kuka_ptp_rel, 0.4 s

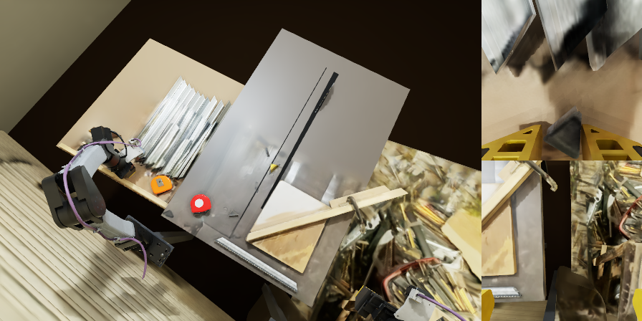R joints -12 77 97 -84 -5 -12, 273 -350 301, 44 0 -90, 3 -100 1, 93. L joints 53 105 54 -40 0 62, 172 539 -16, -1 -1 -100, -16 -99 1, 23. Camera 225 40 1017, 21 14 -97, 55 -83 0

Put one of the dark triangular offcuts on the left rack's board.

L: PTP_REL {A1 -0.18, A2 -0.13, A3 -0.28, A4 0.29, A5 -0.21, A6 -0.21}
L: GRIP(20.7)
